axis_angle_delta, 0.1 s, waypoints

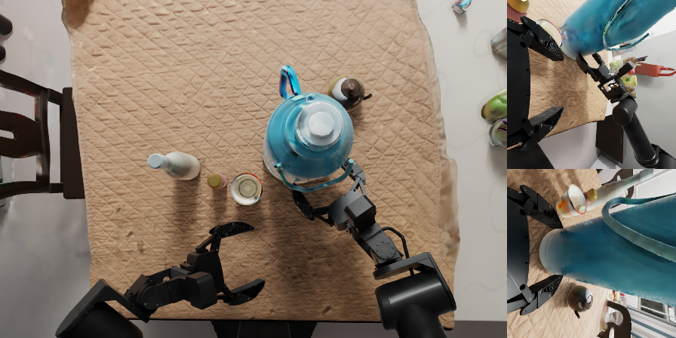R 327 -109 62, 72 50 -48, 57 -82 0, 105. L 143 8 127, 18 -83 -53, -98 -20 -1, 105. Camera 294 1 855, 4 3 -100, 0 -100 -3

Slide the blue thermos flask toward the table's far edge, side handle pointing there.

right position: 2.5 1.2 1.0; rotation: 0.18 -0.80 -0.58 1.2
left position: 0.0 0.0 0.0; rotation: -0.87 0.27 -0.40 0.9
